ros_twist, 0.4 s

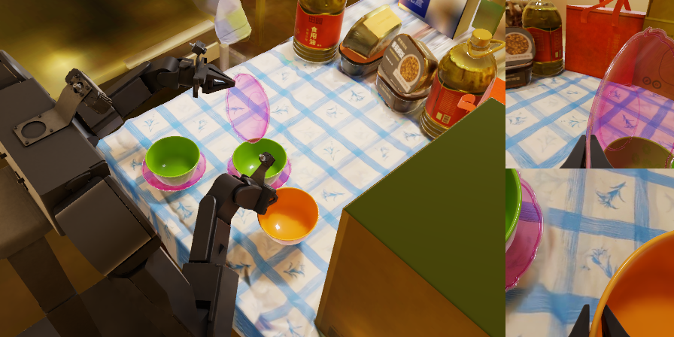R 430 -123 105, 70 -9 -70, 10 -97 22, 8. L 518 158 244, 65 -76 -7, -75 -65 9, 2. Camera -105 -686 1169, 40 49 -77, 77 -63 1

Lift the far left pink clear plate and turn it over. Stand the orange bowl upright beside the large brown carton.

right_twist: {linear: {x: -0.008, y: -0.010, z: -0.066}, angular: {x: 0.00, y: 0.00, z: 0.00}}
right_gripper: {position: 0.000}
left_twist: {linear: {x: 0.009, y: -0.088, z: 0.018}, angular: {x: 0.14, y: -0.59, z: -0.31}}
left_gripper: {position: 0.000}
